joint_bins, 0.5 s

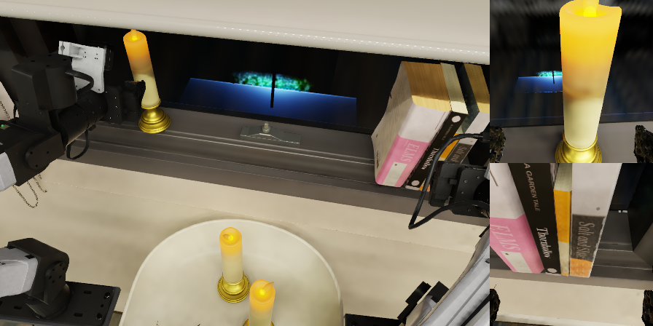R joints -43 30 43 -57 -35 -26, 192 -354 229, 83 1 -55, -1 -100 -4, 94. L joints -17 47 34 -1 -10 -2, 322 239 260, 96 -13 -26, -13 -99 -1, 88. Camera -217 -57 683, 66 8 -75, 12 -99 0

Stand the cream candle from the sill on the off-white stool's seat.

128 128 128 128 128 128 255 121 159 138 149 120 126 236
